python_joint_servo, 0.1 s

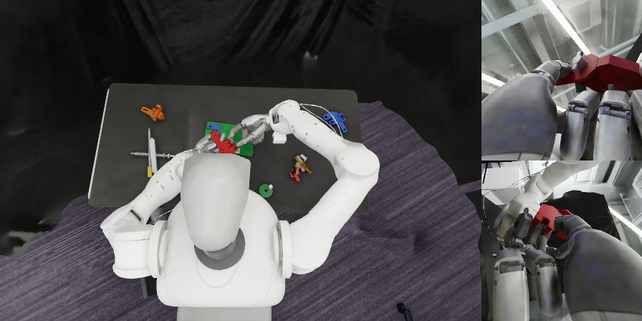R joints 89 -45 -14 81 -23 50 6, 364 -44 249, -78 63 -2, -48 -56 68, 27, tips -38 -81 196, -36 -114 195, -17 -77 100, 3 -78 93, 23 -84 83. L joints 23 -33 42 91 -23 41 21, 352 18 291, -30 -47 83, 64 -74 -18, 17, tips -42 82 195, -41 108 196, -20 75 101, 1 77 96, 18 80 85. Camera -9 -42 1240, 30 -2 -95, -2 -100 1
right.servo_j([1.551, -0.780, -0.251, 1.419, -0.397, 0.881, 0.101])
right.gripper.move(0.027)
right.move_thumb(-0.038, -0.081, 0.196)
right.move_index(-0.036, -0.114, 0.195)
right.move_middle(-0.017, -0.077, 0.100)
right.move_ring(0.003, -0.078, 0.093)
right.move_little(0.023, -0.084, 0.083)
left.servo_j([0.404, -0.568, 0.732, 1.583, -0.404, 0.722, 0.373])
left.gripper.move(0.017)
left.move_thumb(-0.042, 0.082, 0.195)
left.move_index(-0.041, 0.108, 0.196)
left.move_middle(-0.020, 0.075, 0.101)
left.move_ring(0.001, 0.077, 0.096)
left.move_little(0.018, 0.080, 0.085)

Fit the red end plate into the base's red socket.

right.servo_j([1.557, -0.788, -0.253, 1.441, -0.396, 0.866, 0.089])
right.gripper.move(0.029)
right.move_index(-0.036, -0.113, 0.195)
left.gripper.move(0.000)
left.move_index(-0.041, 0.108, 0.195)
